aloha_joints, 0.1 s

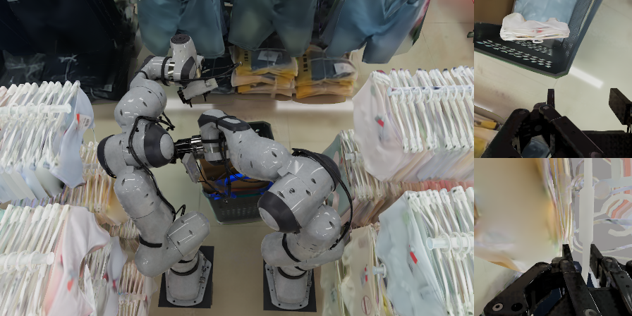R joints 6 -2 37 -138 114 121 -47, 321 334 930, -10 99 -13, 8 14 99, 24. L joints 41 27 -48 -98 18 116 -41, 643 195 825, -3 -6 -100, -47 88 -4, 63. Camera -260 -13 1983, 48 2 -88, 3 -100 -1
[0.714, 0.476, -0.830, -1.717, 0.309, 2.018, -0.723, 0.72, 0.111, -0.026, 0.645, -2.401, 1.987, 2.109, -0.812, 0.28]

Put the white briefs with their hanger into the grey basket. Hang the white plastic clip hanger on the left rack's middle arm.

[0.736, 0.437, -0.838, -1.719, 0.270, 1.985, -0.690, 0.72, 0.130, 0.057, 0.662, -2.353, 1.993, 2.117, -0.888, 0.00]
